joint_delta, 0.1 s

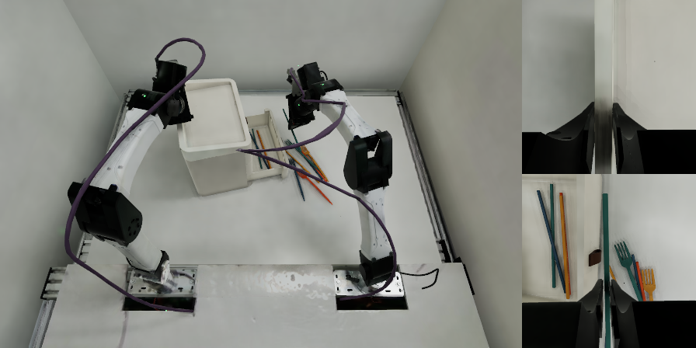R joints 19 132 123 -51 -11 7, 499 -93 122, 39 33 -86, 31 -93 -22, 4. L joints -14 94 96 -50 -20 -20, 415 254 262, 69 18 -70, 25 -97 0, 15. Camera -175 12 950, 50 0 -87, 1 -100 0

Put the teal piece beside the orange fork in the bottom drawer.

R540563610454490592496 L502511506492505496485
